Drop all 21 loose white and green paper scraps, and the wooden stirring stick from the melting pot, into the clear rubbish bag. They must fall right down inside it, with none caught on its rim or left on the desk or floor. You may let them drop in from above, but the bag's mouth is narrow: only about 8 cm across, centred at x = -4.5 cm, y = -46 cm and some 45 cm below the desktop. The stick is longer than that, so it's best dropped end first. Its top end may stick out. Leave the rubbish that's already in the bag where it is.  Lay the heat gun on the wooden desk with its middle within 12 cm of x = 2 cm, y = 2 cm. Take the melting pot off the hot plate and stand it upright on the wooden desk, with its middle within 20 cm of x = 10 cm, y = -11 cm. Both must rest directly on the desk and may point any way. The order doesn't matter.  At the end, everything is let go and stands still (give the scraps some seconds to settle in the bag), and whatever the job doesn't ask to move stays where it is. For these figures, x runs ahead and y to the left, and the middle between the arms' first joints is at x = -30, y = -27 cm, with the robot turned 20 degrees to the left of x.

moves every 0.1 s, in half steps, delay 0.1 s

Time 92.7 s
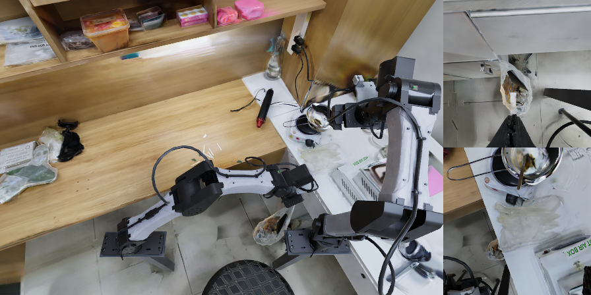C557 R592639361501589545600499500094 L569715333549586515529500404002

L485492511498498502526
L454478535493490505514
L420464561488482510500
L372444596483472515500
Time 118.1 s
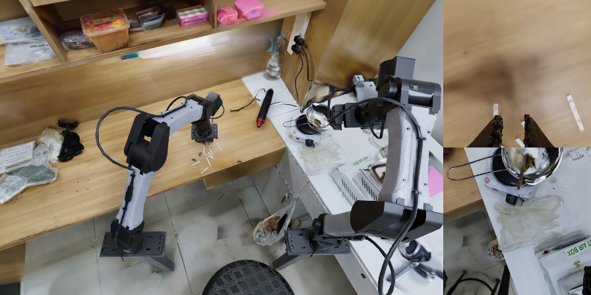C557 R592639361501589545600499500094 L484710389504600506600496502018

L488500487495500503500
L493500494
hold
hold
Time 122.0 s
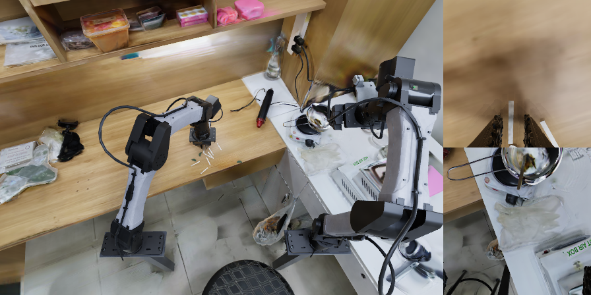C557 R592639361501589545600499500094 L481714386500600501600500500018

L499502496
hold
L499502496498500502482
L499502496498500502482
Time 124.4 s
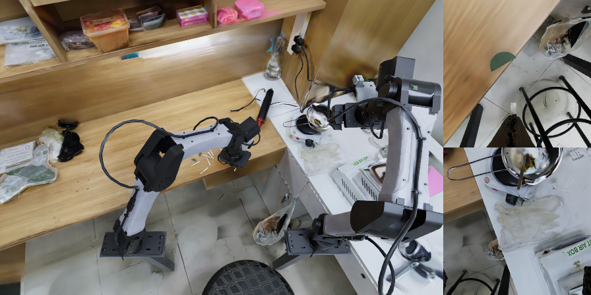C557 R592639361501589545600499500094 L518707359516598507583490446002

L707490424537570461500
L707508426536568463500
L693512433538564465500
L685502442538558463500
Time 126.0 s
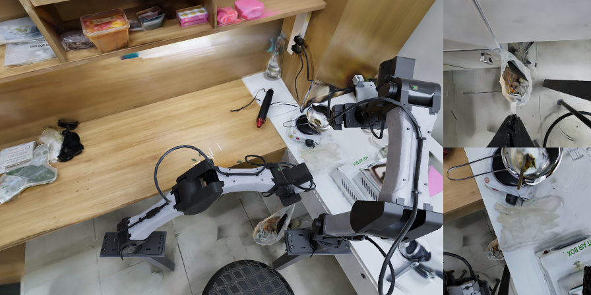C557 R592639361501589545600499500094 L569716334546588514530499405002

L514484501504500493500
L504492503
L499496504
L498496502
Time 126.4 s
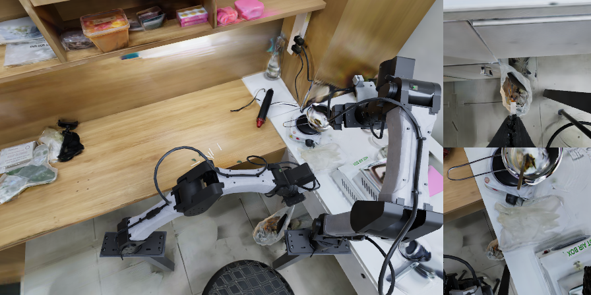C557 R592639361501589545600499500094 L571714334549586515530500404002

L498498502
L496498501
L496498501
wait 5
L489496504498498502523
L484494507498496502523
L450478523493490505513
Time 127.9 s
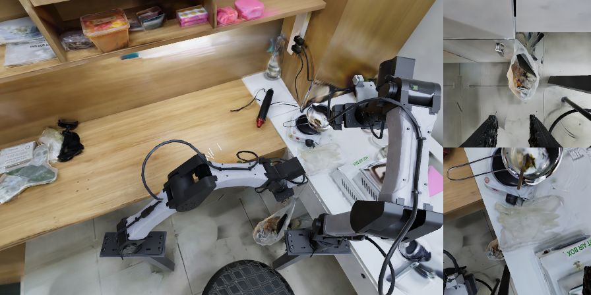C557 R592639361501589545600499500094 L554710343541590517540499408024

L325430578474458517500
L319464567471460521500
L314488560469460524500
L309506557469460524500
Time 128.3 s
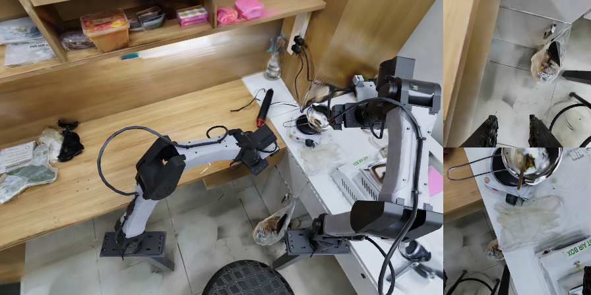C557 R592639361501589545600499500094 L531701359532593520559497419024

L311508555471458523500
L316504552475458521500
L324500550478460520500
L345508540478466520500
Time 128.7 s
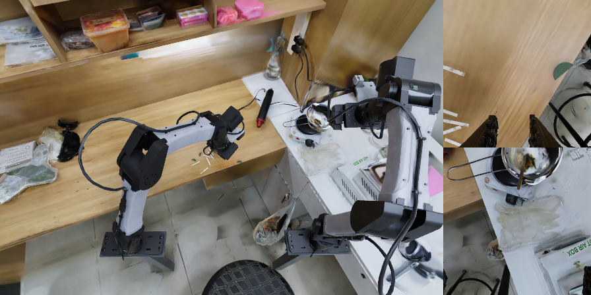C557 R592639361501589545600499500094 L498703375516597517579498439024

L359518530477472522500
L401532506478484520500
L435546491476492520500
L465546481478498516500
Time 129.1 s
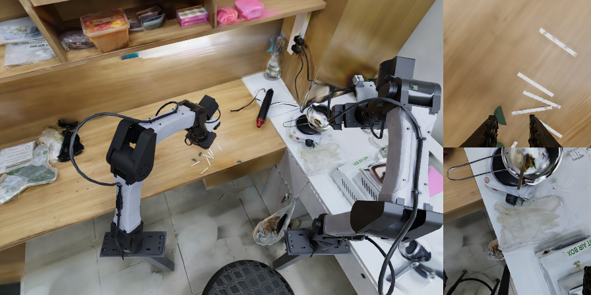C557 R592639361501589545600499500094 L481704382508599513588499452024

L479542475481500514500
L486524479485502511500
L488514481488502508500
L485514483488500508500
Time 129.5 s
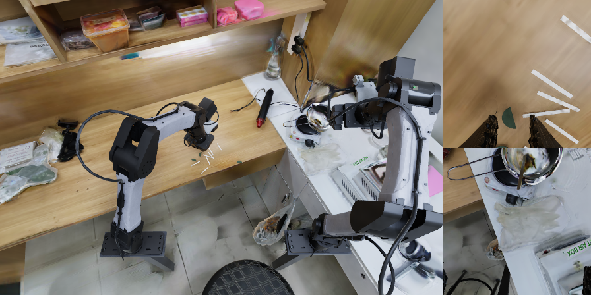C557 R592639361501589545600499500094 L480708382506599510587500452024

L485514483488500508500
L488514481488502508500
L488514481488502508500
L489514482488502508500
L492510488491500506500
L497502495
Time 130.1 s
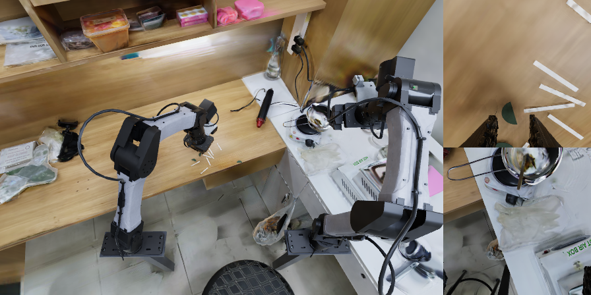C557 R592639361501589545600499500094 L478710379503600505587500451024

L500496500
L500496502
hold
hold
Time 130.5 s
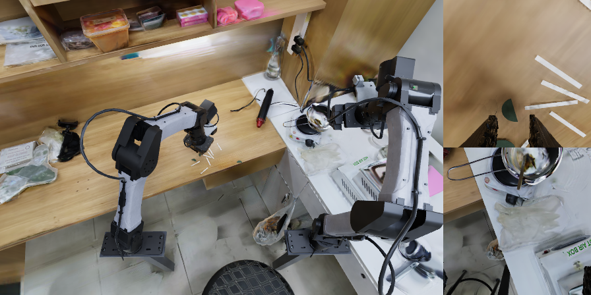C557 R592639361501589545600499500094 L478710379502600504587500451024

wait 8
L494502507500474500500
L487508512500448500500
L488516508498452502500
L489526504493466503500
L489532502493480503500
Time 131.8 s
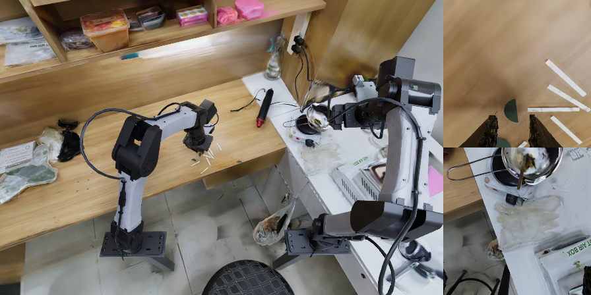C557 R592639361501589545600499500094 L478711379501600504593500464024

L492532500491488502500
L492522500494490501500
L493514503496492499500
L496508501498494500500
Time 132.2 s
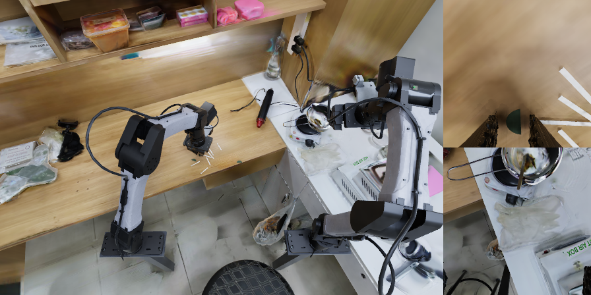C557 R592639361501589545600499500094 L477714379500600501595501469024

L495508503498494500500
L495508503498494500500
L495508503498494500500
L496508501
L498508502
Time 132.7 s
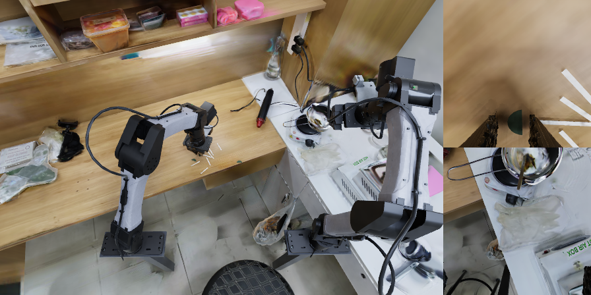C557 R592639361501589545600499500094 L477714379500600501595501470025

L498508500
L500508500
L500508500
L500506500
L500506500
L500506500500500500475
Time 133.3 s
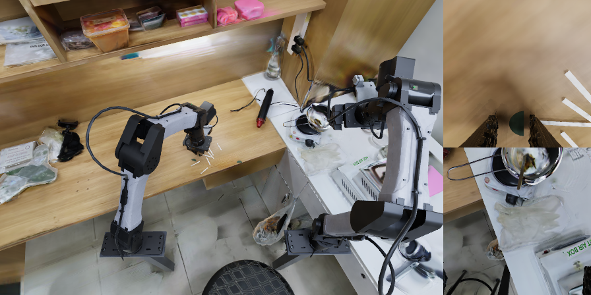C557 R592639361501589545600499500094 L477714379500600501596500471025

L500506500500500500475
L496506499500500502491
L496506499500500502492
L496506499500500502492
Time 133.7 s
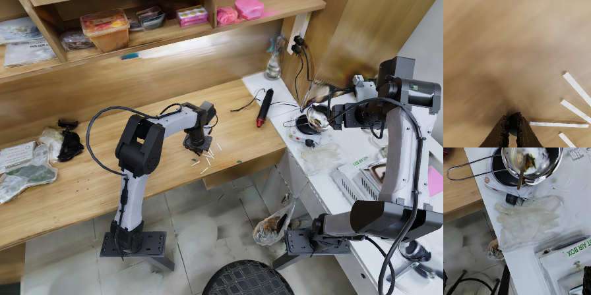C557 R592639361501589545600499500094 L477714380501600501596500471008

L496506499
L496506499
L496506499
L496506499
L498506500
L496506499
L496506499
L496506499
L498496500502500500508
L496488499504500499500
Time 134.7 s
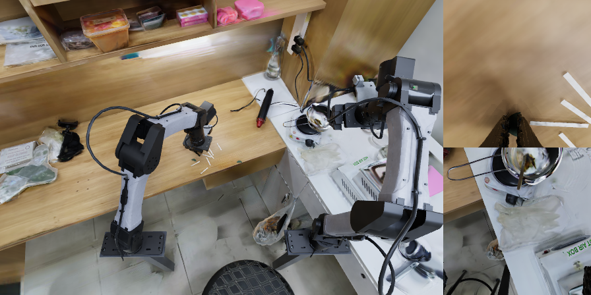C557 R592639361501589545600499500094 L477714380501600501596500472008

L517454489512506492500
L535420481519512486500
L589412453522528480500
L643408431524544472500
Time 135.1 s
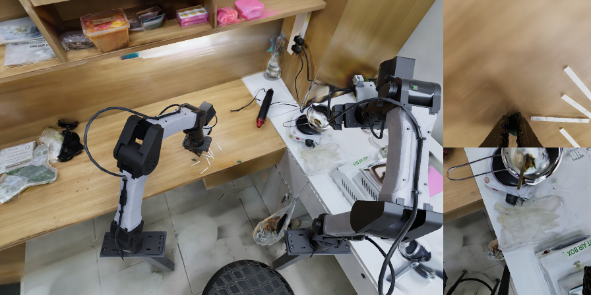C557 R592639361501589545600499500094 L478712377502600503595499470009

L691418415525556468500
L701436404523560468500
L697444408519560467500
L697444414522558464500
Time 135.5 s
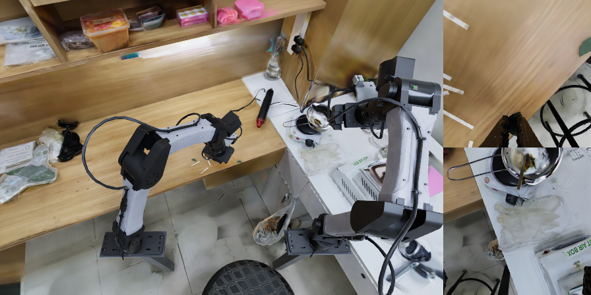C557 R592639361501589545600499500094 L502707365511599509584496446009

L706458420524560462500
L709482416524560464500
L704508413523560468500
L701516415525560468500
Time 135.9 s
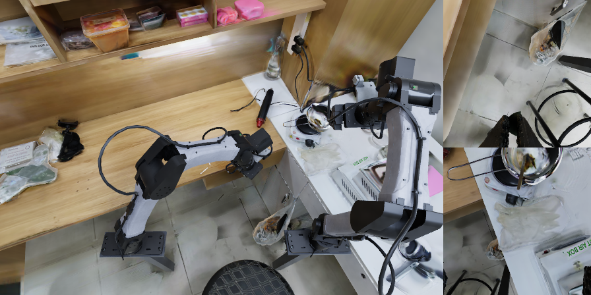C557 R592639361501589545600499500094 L531707351525596513565493424009

L689510422527554467500
L682500429530552465500
L652484445527542469500
L626474461524534472500
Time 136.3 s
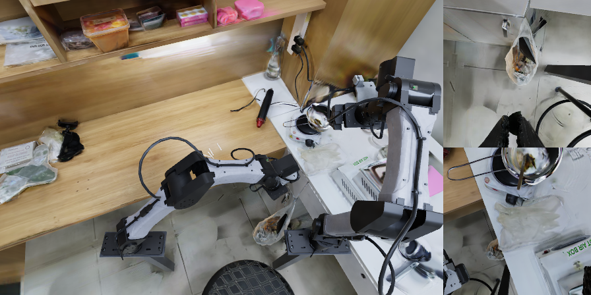C557 R592639361501589545600499500094 L558718336538592512540495408009

L590464478519524477500
L564458487516516481500
L545456491511512484500
L539456490511510486500
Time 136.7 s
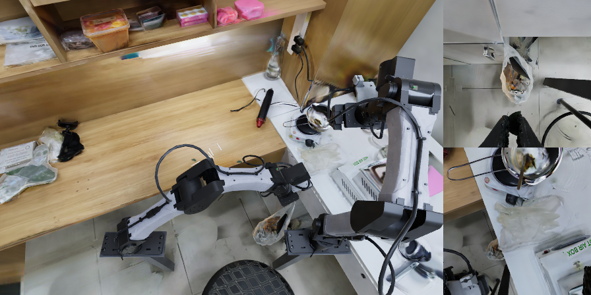C557 R592639361501589545600499500094 L565719335542590514534498406009

L537456487509510486500
L535458487509508486500
L533460486507508485500
L534460484507508485500
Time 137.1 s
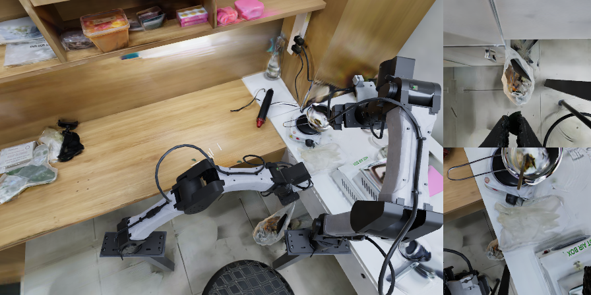C557 R592639361501589545600499500094 L566719335543589514533499406009

L529462486507508487500
L522466492506506491500
L515470499504502493500
L509472506503500495500
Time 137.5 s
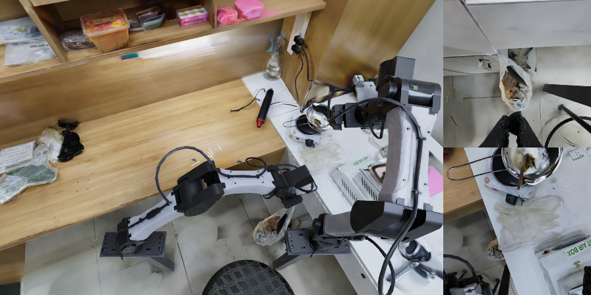C557 R592639361501589545600499500094 L569717333547587515530500404009

L503480507
L501482506
L501482504
L501484504
L501484504
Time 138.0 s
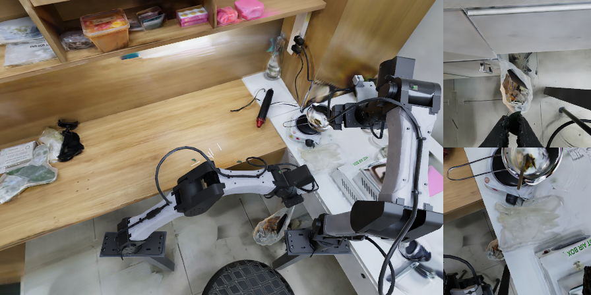C557 R592639361501589545600499500094 L570716333547587515529500404009

L500486502
L500488502
L498492500
hold
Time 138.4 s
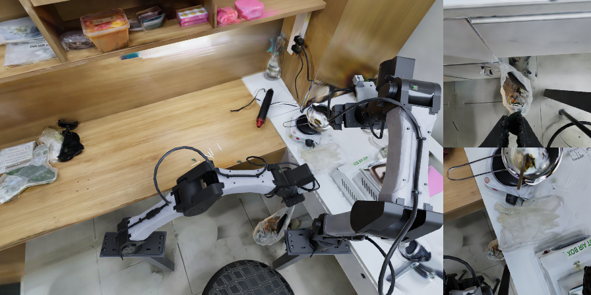C557 R592639361501589545600499500094 L570714333549586516529500404009

L496504497
L496506499
L496506499
L496506499
L496506499
L496506499
L498506500
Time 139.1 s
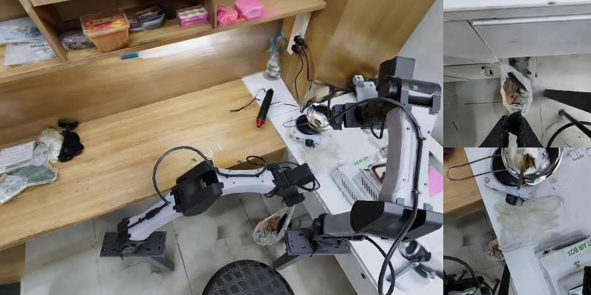C557 R592639361501589545600499500094 L570714333549586515529500404009

L498504500
L491502502500502502516
L484498507502504502516
L447484520504512509510
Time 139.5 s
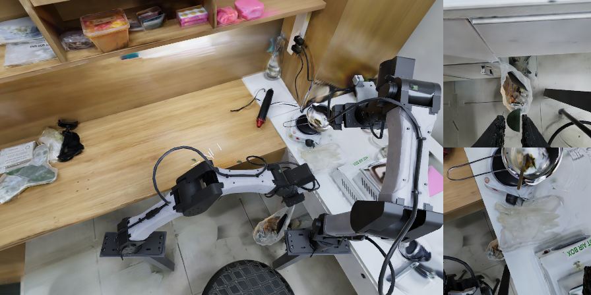C557 R592639361501589545600499500094 L570714333549586515529501404024

L409472534509520516500
L360458557513530525500
L334448572514538529500
L316458573516546534500
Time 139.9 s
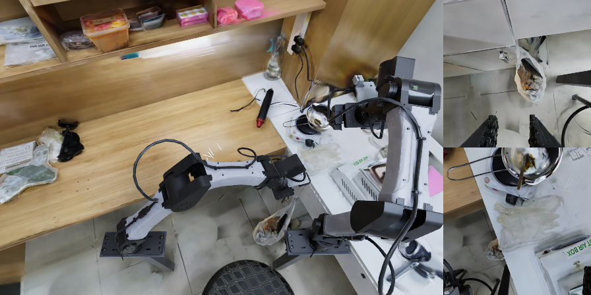C557 R592639361501589545600499500094 L553705342542589518520510403024

L309472565513554537500
L306500552508560542500
L303520545505562544500
L301536543501564545500
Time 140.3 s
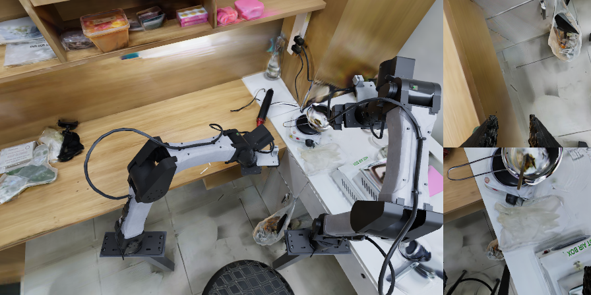C557 R592639361501589545600499500094 L524696358531593521498523403024

L302540541499566545500
L310538543495568542500
L312536539494568540500
L331544527488564536500
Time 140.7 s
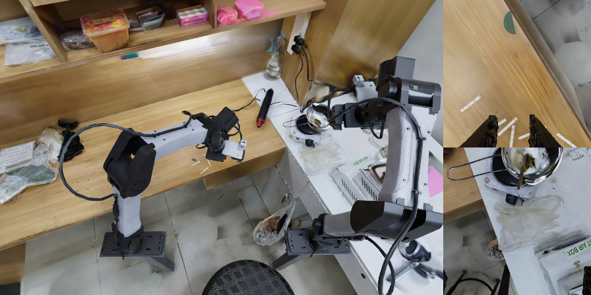C557 R592639361501589545600499500094 L497698370518596520474525407024

L350552514485558536500
L398564491478546528500
L430578473474536525500
L459578461474524519500
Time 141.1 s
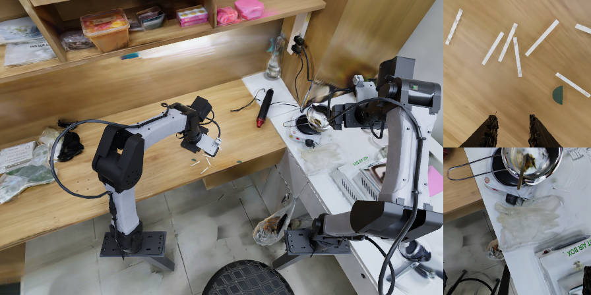C557 R592639361501589545600499500094 L476700379509598518450520416024

L470578457472516517500
L476568458474508515500
L477558461477504512500
L479554461477502512500
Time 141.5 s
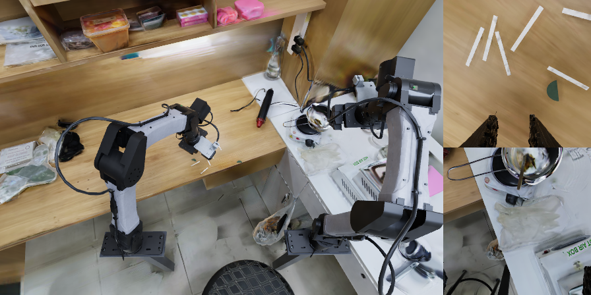C557 R592639361501589545600499500094 L475703378507599515445517418024

L479554461477502512500
L479554461477502512500
L481546465480502510500
L485528474487502505500
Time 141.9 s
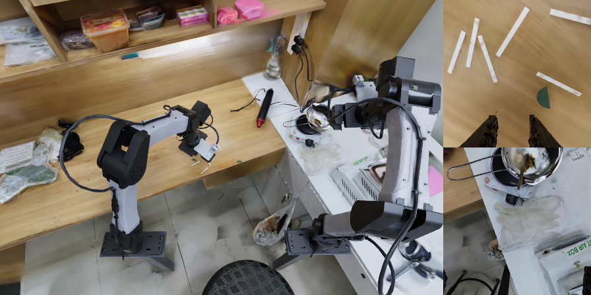C557 R592639361501589545600499500094 L473709375503600508444509418024

L492510488493500503500
L499500496
L500498500
hold
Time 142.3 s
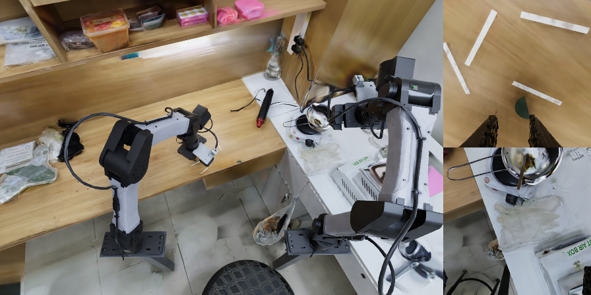C557 R592639361501589545600499500094 L472710373502600505443505418024

hold
L502498502
L502498502
L504498503
L504498503
L504498503
L504498503
hold
hold
L504498503
L504498503
L504498503
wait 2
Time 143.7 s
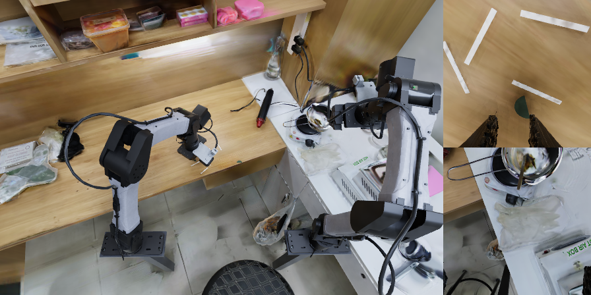C557 R592639361501589545600499500094 L472710373502600505443505418024

hold
L498504500498502500500
L494510499498504500500
L493520496494504501500
L491528492493504503500
L494530491491504502500
L496524491493504503500
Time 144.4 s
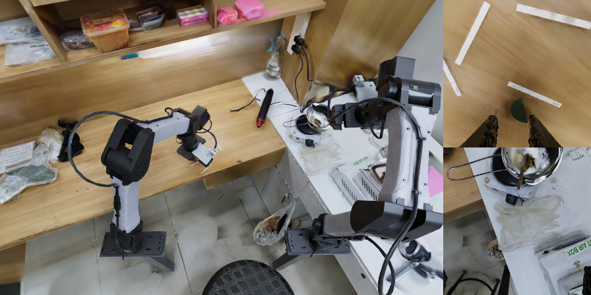C557 R592639361501589545600499500094 L471713373500600502444502417024

L497516493496504501500
L499508496
L499506496
L499506496
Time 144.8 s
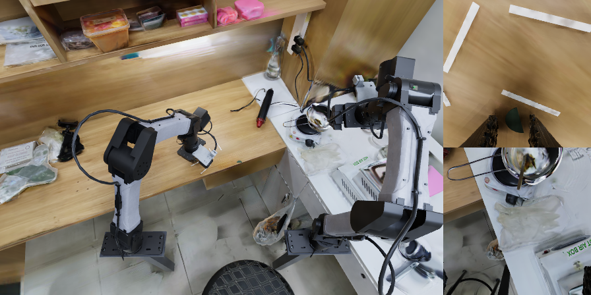C557 R592639361501589545600499500094 L471714372500600501443501418024

L499506496
L499506496
L499506496
L499506496
L499506496
L499506496
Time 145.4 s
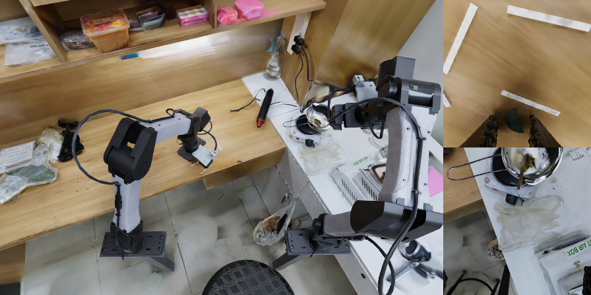C557 R592639361501589545600499500094 L471714372500600501442501418024

L499506496
L499506496
L499506496
L499506496
L499506496
L499506496500500500475
L499506496500500500475
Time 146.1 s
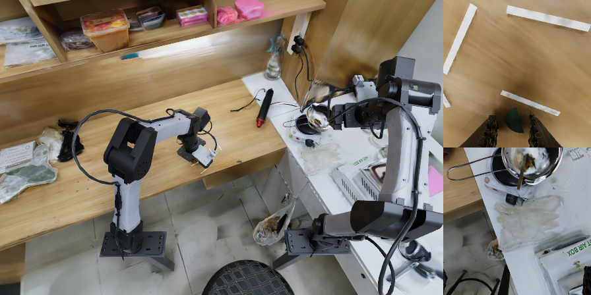C557 R592639361501589545600499500094 L471714372500600501442501419009

L498506498500500502492
L498506498500500502491
L498506498500500502491
L498506498
L498506498
L498506498
L498506498
L498506498
L498506498
L498506498
L498506498
L498496498502500500508
L498488498504500499500
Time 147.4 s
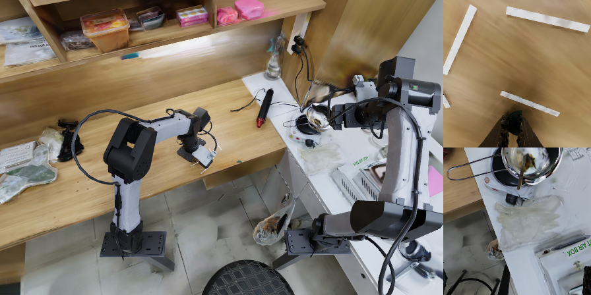C557 R592639361501589545600499500094 L471714372500600501442501419009

L518454489512496492500
L536418483520490484500
L594410462519474475500
L654406454521460466500
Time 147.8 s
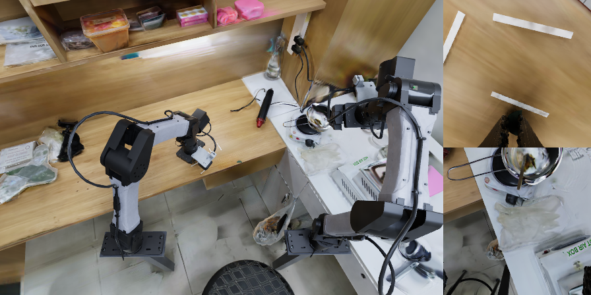C557 R592639361501589545600499500094 L473711369503600503445504416009

L696422440514450460500
L709438439506440458500
L710440451505432456500
L715444458501428453500
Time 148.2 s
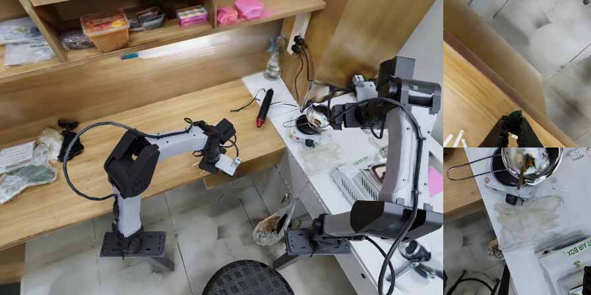C557 R592639361501589545600499500094 L502705355515599508462513408009

L714472454495430454500
L710488449491430453500
L712504450491432453500
L714506450490434451500
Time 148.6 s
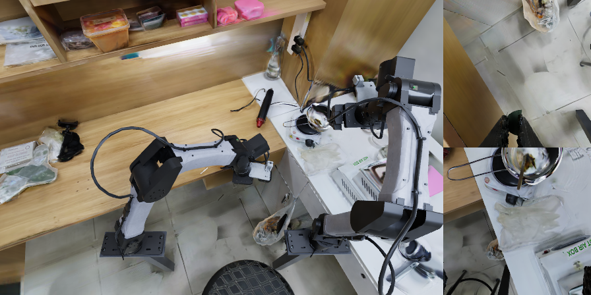C557 R592639361501589545600499500094 L531709344526596508491511401009

L709502457492438449500
L699496465492440449500
L665482481495450456500
L638470492498456461500
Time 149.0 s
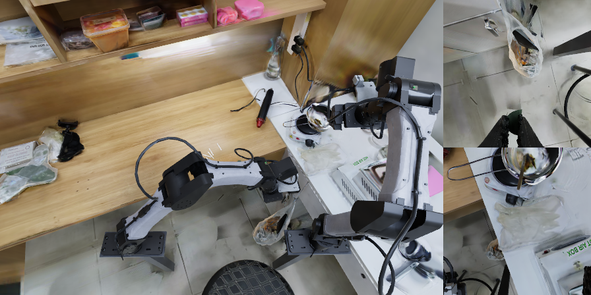C557 R592639361501589545600499500094 L557719333538592508515502401009

L599458504502468468500
L573452511506476473500
L554450515509482477500
L550450516512488480500
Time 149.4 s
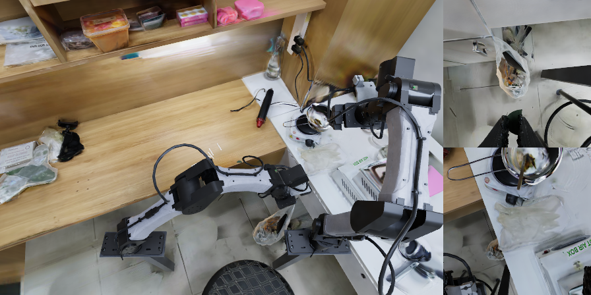C557 R592639361501589545600499500094 L563720331542590508526497403009

L548452516512490482500
L546452516514492482500
L544454513514492482500
L542454513513492484500
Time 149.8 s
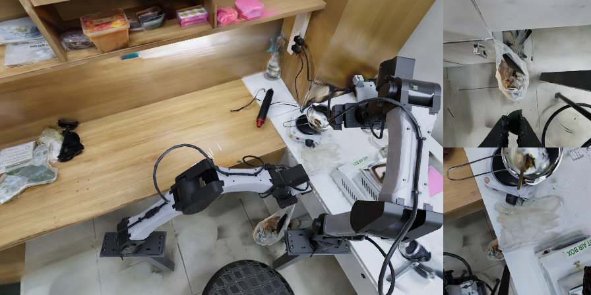C557 R592639361501589545600499500094 L565719332543590510528497404009

L538458512511494484500
L527470510509496487500
L511488508503498495500
L501494504
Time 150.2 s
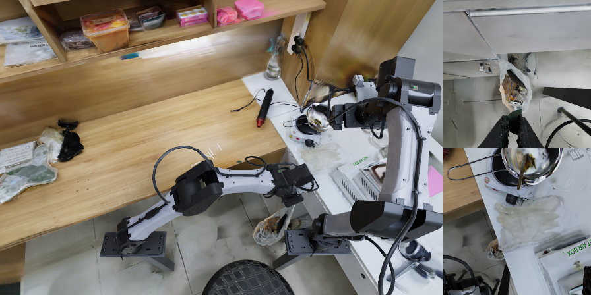C557 R592639361501589545600499500094 L570715333548586515530500404009

L500496502
L500496502
L500496502
L500496502
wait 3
